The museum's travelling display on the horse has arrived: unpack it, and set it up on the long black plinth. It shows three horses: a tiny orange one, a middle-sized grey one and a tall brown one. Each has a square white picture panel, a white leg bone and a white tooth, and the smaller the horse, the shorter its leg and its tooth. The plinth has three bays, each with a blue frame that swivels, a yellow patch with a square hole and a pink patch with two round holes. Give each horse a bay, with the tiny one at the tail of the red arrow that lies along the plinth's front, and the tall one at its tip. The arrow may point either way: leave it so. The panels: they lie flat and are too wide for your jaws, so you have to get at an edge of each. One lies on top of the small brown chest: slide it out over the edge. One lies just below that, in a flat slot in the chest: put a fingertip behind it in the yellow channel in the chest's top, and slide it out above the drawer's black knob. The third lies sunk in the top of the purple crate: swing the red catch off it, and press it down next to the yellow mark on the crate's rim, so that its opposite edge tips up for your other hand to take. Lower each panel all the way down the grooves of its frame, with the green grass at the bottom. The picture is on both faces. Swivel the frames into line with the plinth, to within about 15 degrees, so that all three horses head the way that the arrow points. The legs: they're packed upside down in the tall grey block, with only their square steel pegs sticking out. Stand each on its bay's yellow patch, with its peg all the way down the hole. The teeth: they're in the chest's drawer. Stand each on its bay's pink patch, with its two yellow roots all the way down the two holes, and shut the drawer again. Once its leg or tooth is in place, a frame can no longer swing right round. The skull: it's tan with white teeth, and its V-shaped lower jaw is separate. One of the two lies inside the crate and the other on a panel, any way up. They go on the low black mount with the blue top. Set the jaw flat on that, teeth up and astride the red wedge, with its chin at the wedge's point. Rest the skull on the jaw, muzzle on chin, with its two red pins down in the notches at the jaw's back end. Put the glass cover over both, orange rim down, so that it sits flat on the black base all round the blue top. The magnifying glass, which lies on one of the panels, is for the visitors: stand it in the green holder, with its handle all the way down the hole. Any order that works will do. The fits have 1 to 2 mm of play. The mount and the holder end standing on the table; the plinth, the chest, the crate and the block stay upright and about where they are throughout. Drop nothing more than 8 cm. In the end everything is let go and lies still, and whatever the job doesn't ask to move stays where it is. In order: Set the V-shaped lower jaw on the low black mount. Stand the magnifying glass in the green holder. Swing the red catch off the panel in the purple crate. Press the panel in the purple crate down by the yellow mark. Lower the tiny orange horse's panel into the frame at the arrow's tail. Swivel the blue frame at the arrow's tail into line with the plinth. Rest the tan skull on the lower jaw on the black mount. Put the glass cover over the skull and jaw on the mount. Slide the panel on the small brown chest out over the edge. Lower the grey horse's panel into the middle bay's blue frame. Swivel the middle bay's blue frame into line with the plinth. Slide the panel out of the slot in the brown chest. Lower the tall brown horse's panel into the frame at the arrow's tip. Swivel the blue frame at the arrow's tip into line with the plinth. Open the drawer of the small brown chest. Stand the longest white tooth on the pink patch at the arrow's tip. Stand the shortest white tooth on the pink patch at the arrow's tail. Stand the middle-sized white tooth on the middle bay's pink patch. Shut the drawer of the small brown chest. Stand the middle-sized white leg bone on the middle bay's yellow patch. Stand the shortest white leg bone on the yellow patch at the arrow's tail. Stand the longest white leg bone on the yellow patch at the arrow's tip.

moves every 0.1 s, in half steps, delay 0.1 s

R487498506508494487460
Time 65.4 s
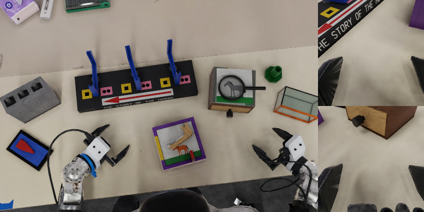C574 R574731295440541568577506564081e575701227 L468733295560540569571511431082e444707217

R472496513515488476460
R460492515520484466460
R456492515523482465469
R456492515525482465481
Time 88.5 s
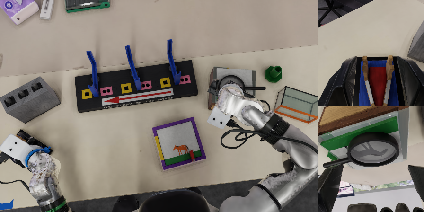C574 R549710324522584549409500541079e574668272 L393725287424548544551502586048e444709226

R505516509
R505520509
R505520509
R505518509
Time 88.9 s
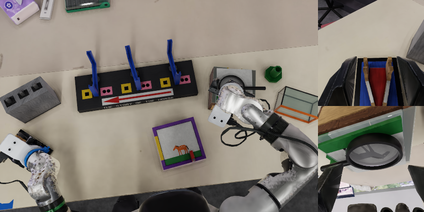C574 R549713326522584549409500541079e573669272 L393724287424548544551502586048e444709227

R505518509
R503514506
R503514506
R503514508e498496504
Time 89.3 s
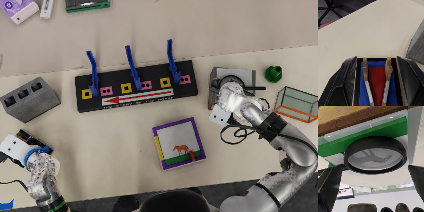C574 R550715327522584549409500541079e573670273 L393724287425549544552502586048e443709227

R503514506
R504510502
R502506500
R500502500500498500460
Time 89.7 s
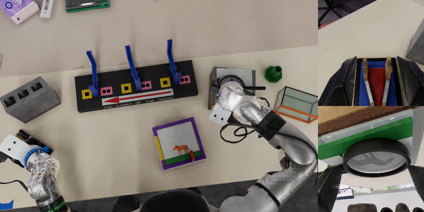C574 R551717328522584549409500541079e572669273 L393724287425549544552502586048e443709227

R500502500500498500460
R500502500500498500460
R500502500500500500460
R500502500500500500460
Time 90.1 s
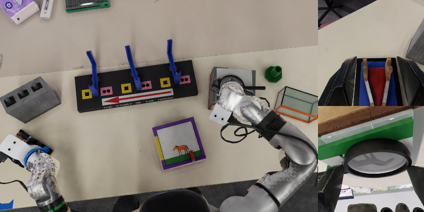C574 R551717328522584549409500540075e572669273 L393724287425548544552502586048e443709227

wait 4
R498474500 L502498498
R498446500 L504496499
R509442507505510511490 L529488514500514500500
R518454516509518521490 L553484527500530500500
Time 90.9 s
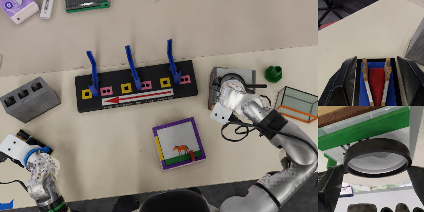C574 R551712329522584549409500541075e572668273 L394723287425548545552501585048e443709226

R516474514510518519490 L549488524500528500500
R518480520513520524490 L558496523496532498460
R521482523515522528490 L566502524495536495460
R529480530520526533490 L579504526493546495466
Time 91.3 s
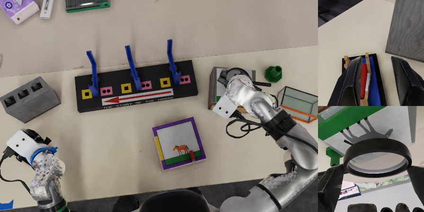C574 R554709331517584552414487549075e574666271 L402720291433548557566502575025e443708225

R528480532522526533490 L584506523493548495486
R528480532522526533490 L584508521492546497500
R530478532524526533490 L586508519493546495500
R531478530524526535490 L587508517493546495500
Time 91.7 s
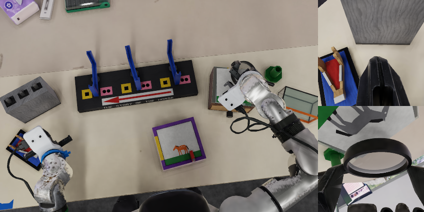C574 R558708335510580559426467559075e576667268 L416720296452551571584503555000e441707223

R531478530526526535490 L587508513493548495500
R533476530526526533490 L587508511493548495500
R533474528526524533490 L588506509493546495500
R535472527526524533490 L588508507493546495500
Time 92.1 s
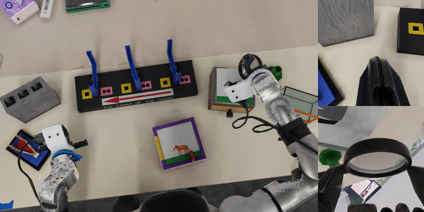C574 R563707340504574567444446563075e578668266 L430720299474554580596503529000e439705222

R535472525528526534490 L588506507493546495500
R537472523528526534490 L588504505495546495500
R538470521528526534490 L589504501495546495500
R540468521528524532490 L589506499495546495500
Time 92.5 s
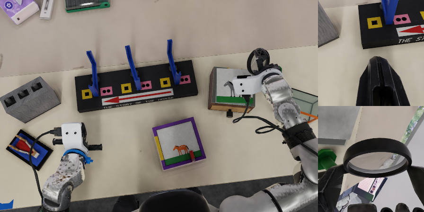C574 R569705343501564577464429560075e579669264 L445720300497557582600502501000e437703224

R538468519530524532490 L587504499495546495500
R540468517530524532490 L585504496495546495500
R541466513530524532490 L581504494494544497500
R541466513530526532490 L580504492496544498500
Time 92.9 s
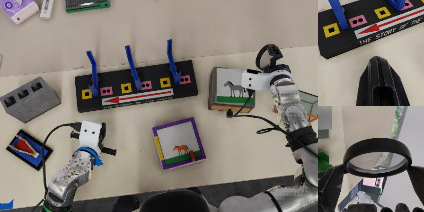C574 R574703346501552585487416552075e580670262 L461719300522558578596499473000e435701227

R541466511530526532490 L582502492496544498500
R541468509530524532490 L580502492497544496500
R538472505528524532490 L580500490499544496500
R538474503528524532490 L576502487499544496500
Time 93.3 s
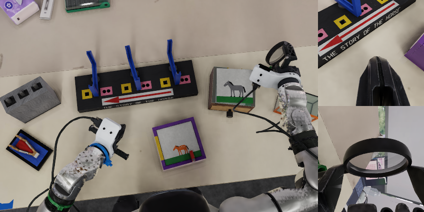C574 R581700347506539592509408539075e581672260 L475718299544558568585498447000e434699234

R538476503530524532490e503522490 L576500487499544496500
R538484499528524532490e503526490 L576500487499544496500
R539484497530526532490 L576500485499542496500
R528484499522518519490 L577500483499542496500
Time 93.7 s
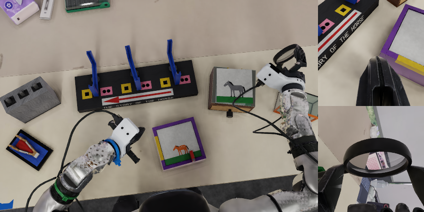C574 R587701347514528595531408523075e582676259 L489717296562557554567497426000e434698241

R514498502513508510490 L577500483498544498500
R506496503506502503490 L575504481498544498500
R502494500 L573504479498544498500
R502490500 L573504477500544500500
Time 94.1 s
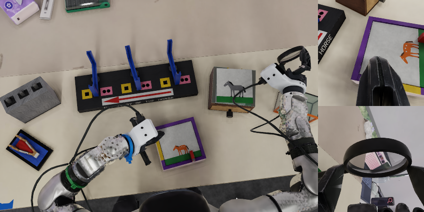C574 R589702347518523596538409515075e582678258 L503716293576556534544496410000e437697250

R502488500 L573502479502544500500
R502486502 L546504488500528500500
R502486502 L540506487500524500500
R502490502 L540502489502524500500
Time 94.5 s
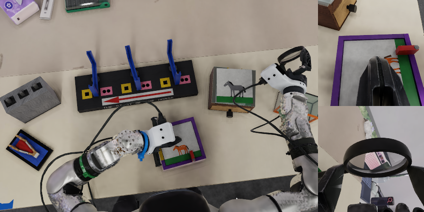C574 R590702346518523596538409515075e582678258 L513716289581556516522496402000e441696257

R502492500 L544496489504526500500
R500494500 L529500494504516500500
L523500495502514500500
L523498497502514500500
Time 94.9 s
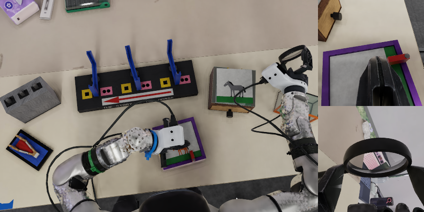C574 R590701347518522596538408514075e582678258 L519716286582556506509497400000e445695261

L525496497504514500500
L522498499504510500500
L520498499502510500500
L518496498502510500500
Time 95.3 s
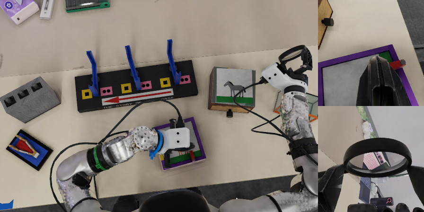C574 R590700347518522596538408514075e582678258 L523717284582557500501498400000e447694263

L518496498502510498500
L516496500502508498500
L512496503
L507496507
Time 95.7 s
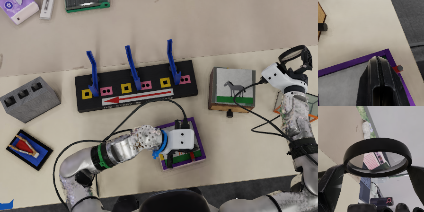C574 R590700347518522596538408514075e582678258 L525717283582557495495498400000e449694265

L505496507
L505494507
L505494507
L503496504
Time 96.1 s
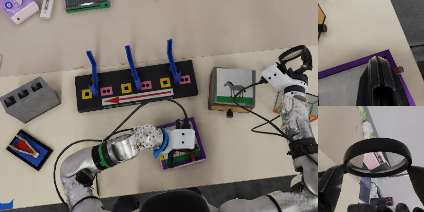C574 R590700347518522596538408514075e582678258 L525717283582557495495498400000e449694265

L501496504
L502496502
hold
hold
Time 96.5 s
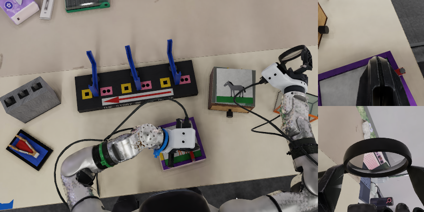C574 R590700347518522596538408514075e582678258 L526716284582557495495499400000e449694265

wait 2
R500508500
R498512498
R498514500
R498516500
R498514500
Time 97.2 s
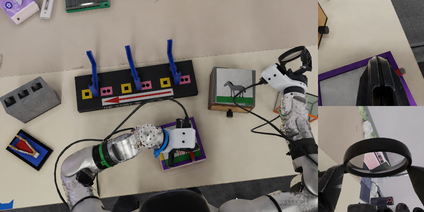C574 R590702346518522596538409514075e582678258 L526716284582557495495499400000e449694265

R500512500
R498514500
R498514500
R498520500
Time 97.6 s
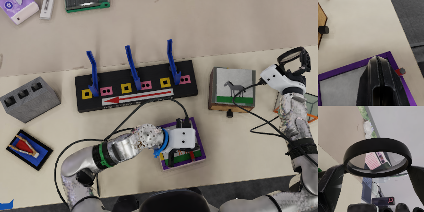C574 R589703346518522596539409513075e581679258 L526716284582557495495499400000e449694265

R498528500
R498532500
R498532500
R500522500
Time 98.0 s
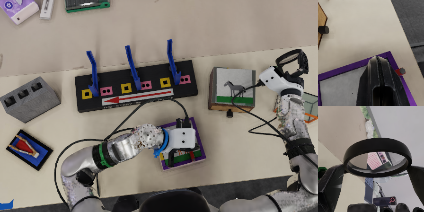C574 R590706346518522596539409513075e581681258 L526716284582557495495499400000e449694265

R498520500
R498520500
R496524500
R498524500
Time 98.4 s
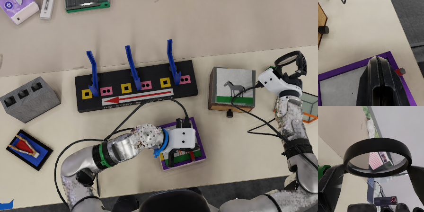C574 R590709347518522596539409513075e580683259 L526716284582557495495499400000e449694265

R498522500
R498524500
R498518500
R496512500
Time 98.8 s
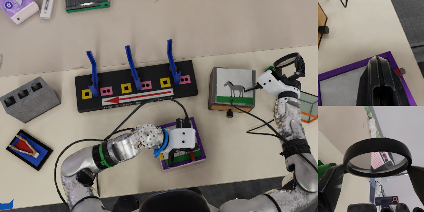C574 R590712346519522596539409513075e579684259 L526716284582557495495499400000e449694265

R496506500
R496506500
R496506500
R496506500
R496506500
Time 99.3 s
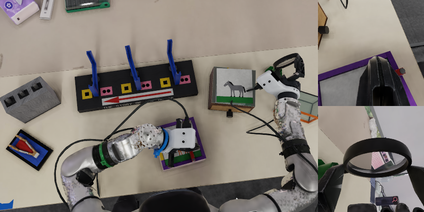C574 R590712346518522596539409513075e579685259 L526716284582557495495499400000e449694265

R498504500
hold
hold
R498502500500500500514
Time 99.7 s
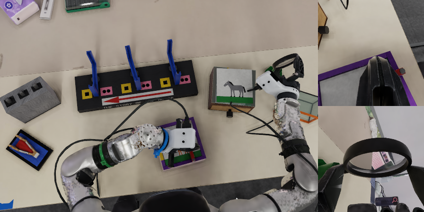C574 R590713346518522596538409513075e579685259 L526716284582557495495499400000e449694265

R500502500500500500506
R500502500500500500505
hold
hold
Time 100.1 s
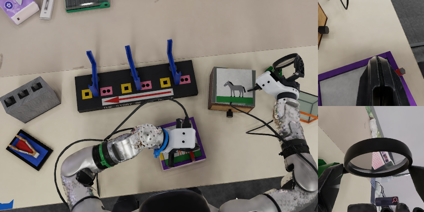C574 R590713346518522596538409513079e579685259 L526716284582557495495499400000e450694266

hold
L514512500
L530526500
L538536503502498502500
L538542505
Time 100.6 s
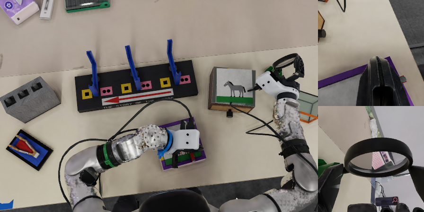C574 R590713346518522596538409513079e579685259 L529718283583556494494499400000e452695266

L508530503
L479518503
L459508503
L460504501
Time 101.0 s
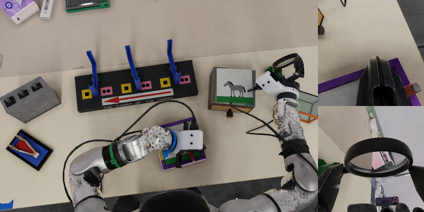C574 R590713346518522596538409513079e579685259 L530722284582557497496500400000e453696265

L460502495
L461502489
L464498481
L469496476
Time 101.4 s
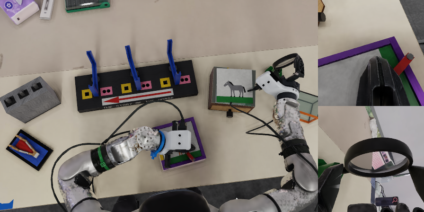C574 R590713346518522596538409513079e579685259 L522723284581558497496500400000e447695262

L480498479
L487498476
L489500472
L490500468
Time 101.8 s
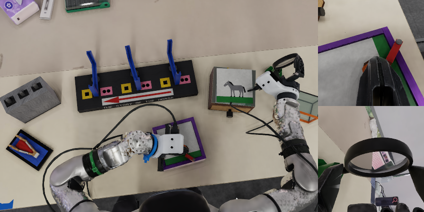C574 R590713346518522596538409513079e579685259 L518722282581558498497501400000e443695259

L495500477
L499500480
L499502480
L499502476
